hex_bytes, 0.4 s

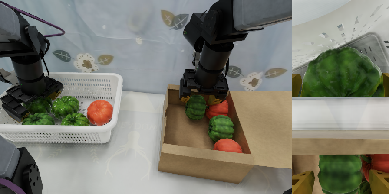R 163 327 362, 5 98 18, 99 -3 -13, 60. L -315 370 364, -28 95 11, 43 2 90, 89. Camera 405, 2 66 75, 100 -3 0

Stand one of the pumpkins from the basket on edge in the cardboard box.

8287FA7038008008006138047FE7FB80C7F7809443
